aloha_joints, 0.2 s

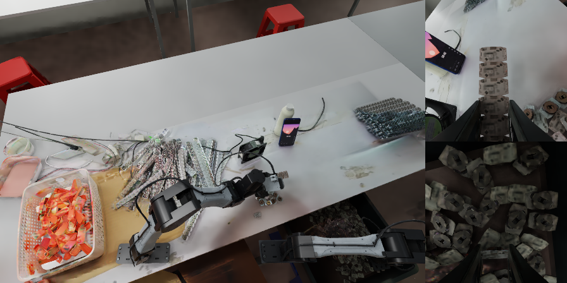R joints -93 158 87 -7 -2 -8, -11 -730 -222, 3 -21 -98, -99 -10 -1, 29. L joints -64 122 73 21 -4 28, 267 -238 96, 45 -76 -46, -87 -25 -44, 30. Camera -88 4 974, 53 0 -85, -1 -100 -1
[-1.115, 2.128, 1.276, 0.369, -0.066, 0.481, 0.30, -1.615, 2.760, 1.526, -0.127, -0.040, -0.137, 0.30]

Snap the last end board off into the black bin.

[-1.115, 2.128, 1.276, 0.369, -0.066, 0.481, 0.00, -1.615, 2.775, 1.528, -0.094, -0.026, -0.141, 0.55]
